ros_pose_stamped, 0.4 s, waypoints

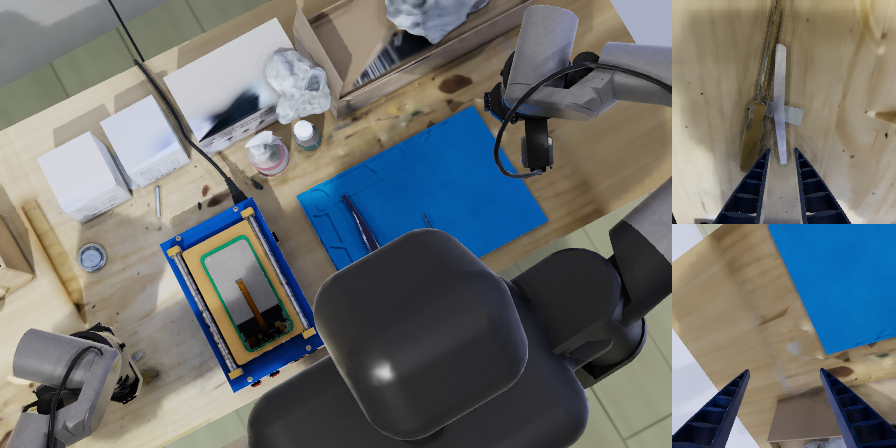R 274 -406 148, 0 -21 -98, 42 89 -19, 69. L 251 328 26, 0 0 -100, 100 5 0, 23. Camera 77 45 1381, 15 -8 -99, -49 -87 0
right_pose: {position: {x: 0.2738, y: -0.4055, z: 0.1475}, orientation: {x: 0.214, y: 0.971, z: -0.102, w: 0.021}}
right_gripper: {position: 0.0694}
left_pose: {position: {x: 0.2515, y: 0.3281, z: 0.0263}, orientation: {x: -0.690, y: -0.724, z: -0.002, w: 0.000}}
left_gripper: {position: 0.0226}

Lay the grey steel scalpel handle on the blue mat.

right_pose: {position: {x: 0.2736, y: -0.4056, z: 0.1474}, orientation: {x: 0.213, y: 0.971, z: -0.102, w: 0.020}}
right_gripper: {position: 0.0703}
left_pose: {position: {x: 0.2524, y: 0.3274, z: 0.0095}, orientation: {x: -0.691, y: -0.723, z: -0.001, w: -0.002}}
left_gripper: {position: 0.0217}
